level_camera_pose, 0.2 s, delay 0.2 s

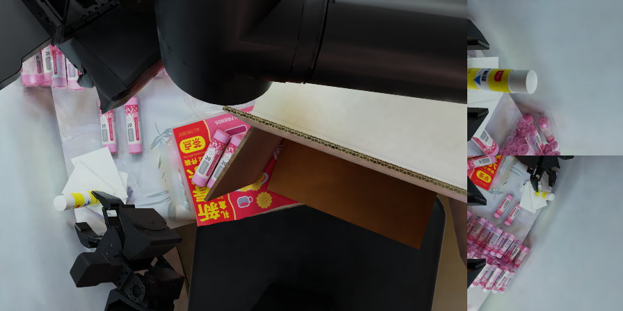R -312 410 86, -70 70 -15, -52 -34 78, 57. L -536 760 -147, -81 26 52, 54 -1 84, 65. Camera 867, -31 95 -5, 95 31 0
R422602271430570485448466578057 L366690213419526552554499584065

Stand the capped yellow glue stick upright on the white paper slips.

L374685208419527552554499584066
